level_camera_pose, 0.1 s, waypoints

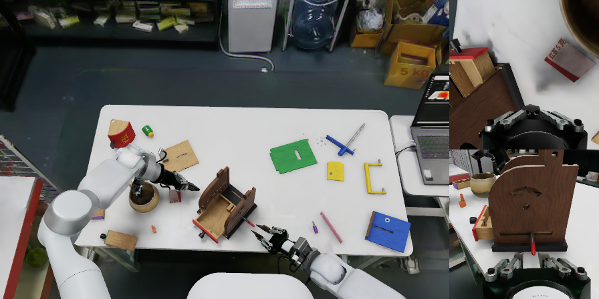R 85 1289 358, -66 50 56, 65 0 76, 25. L -122 1299 511, 70 71 -4, -46 49 74, 0. Camera 1338, -2 89 46, 100 2 0
R521822340434550556565500576025 L470825378570571496454549574000

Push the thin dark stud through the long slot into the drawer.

R522822341435550557566499576026 L470825378571571496454550574000
